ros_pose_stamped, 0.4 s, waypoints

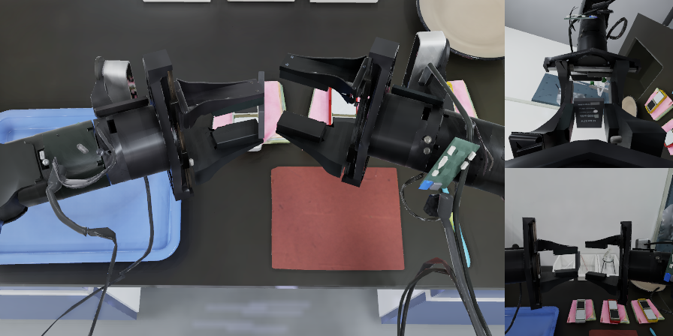R 251 -36 415, 38 92 -9, 28 -2 96, 57. L 230 7 425, 33 -94 -10, -30 0 -96, 33. Camera 5 -2 854, 38 1 -93, 0 -100 -1
right_pose: {position: {x: 0.2512, y: -0.0361, z: 0.4148}, orientation: {x: 0.240, y: 0.700, z: 0.672, w: 0.041}}
right_gripper: {position: 0.0571}
left_pose: {position: {x: 0.2298, y: 0.0065, z: 0.4247}, orientation: {x: -0.228, y: 0.706, z: -0.670, w: 0.019}}
left_gripper: {position: 0.0327}

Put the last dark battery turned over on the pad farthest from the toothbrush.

right_pose: {position: {x: 0.2520, y: -0.0180, z: 0.4185}, orientation: {x: 0.225, y: 0.705, z: 0.672, w: 0.026}}
right_gripper: {position: 0.0563}
left_gripper: {position: 0.0000}
